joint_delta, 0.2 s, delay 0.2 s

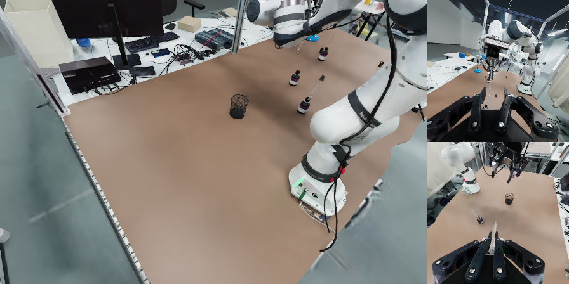R joints 19 22 23 -85 28 116 -79, 489 14 385, -19 56 -81, 95 32 0, 10. L joints -27 -11 13 -134 -84 110 105, 457 186 438, 0 -98 -22, -96 -6 26, 47. Camera -57 1143 755, 46 -46 -76, -63 -77 8

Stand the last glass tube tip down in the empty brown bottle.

R564471461473322483615490 L494496485515515529551499
